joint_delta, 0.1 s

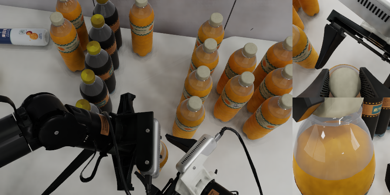R joints 45 77 -16 -18 -36 8, 203 -34 200, 48 80 -36, 86 -51 0, 95. L joints -48 83 -69 -27 47 47, 207 -27 283, 10 -65 -75, -99 -15 0, 30. Camera 80 -32 865, 35 6 -93, 15 -99 0

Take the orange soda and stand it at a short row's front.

R474445545453506531502 L515503495501499497487
